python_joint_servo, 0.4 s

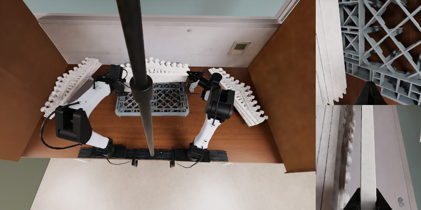R joints -15 115 58 57 -65 -86, 485 -220 214, 64 77 0, 3 -3 100, 13. L joints -10 84 64 -39 -2 76, 363 183 176, 51 -7 -86, -86 -8 -50, 0. Camera -145 -47 863, 50 2 -86, 5 -100 0
right.servo_j([-0.266, 2.005, 1.014, 1.001, -1.141, -1.509])
right.gripper.move(0.013)
left.servo_j([-0.170, 1.461, 1.125, -0.687, -0.035, 1.320])
left.gripper.move(0.000)

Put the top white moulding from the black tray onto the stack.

right.servo_j([-0.262, 2.019, 1.011, 1.024, -1.139, -1.503])
right.gripper.move(0.000)
